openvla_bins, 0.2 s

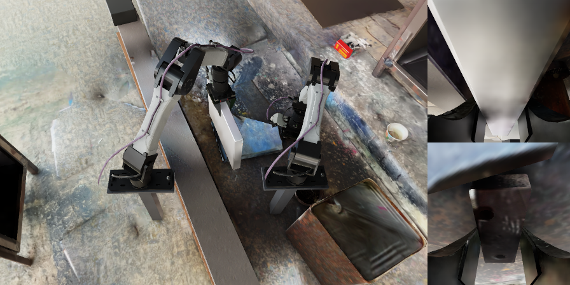R 395 -27 1420, -3 51 86, 25 -83 50, 47. L 39 -122 1164, 2 58 82, 94 -28 17, 33. Camera 1296, 3 -50 -86

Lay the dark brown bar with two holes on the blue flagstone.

124 134 123 124 125 130 11 128 128 128 128 128 128 0
